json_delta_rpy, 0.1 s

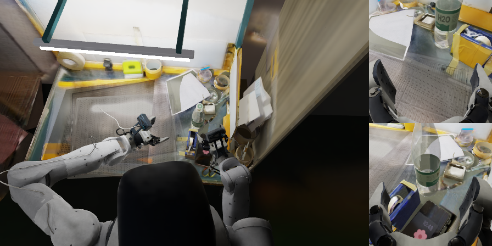R 438 -131 154, 89 41 -21, 42 -91 -1, 101. L 459 71 116, 55 -81 -21, -83 -56 1, 106. Camera 17 -46 1160, 41 2 -91, 3 -100 0

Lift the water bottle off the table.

{"left": {"position": {"x": -0.2, "y": -0.4, "z": -0.1}, "grip": 0.85}}
